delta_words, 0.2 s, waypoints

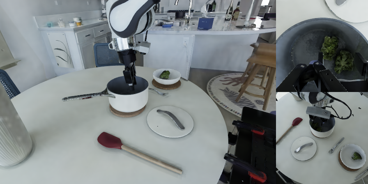R -28 316 586, 16 98 -10, -12 -8 -99, 57. Camera 445, -1 51 86, 100 2 0

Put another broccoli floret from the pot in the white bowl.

R right 1 down 63 away 3 tipnear 2 cw 1 tipright 1 open 1
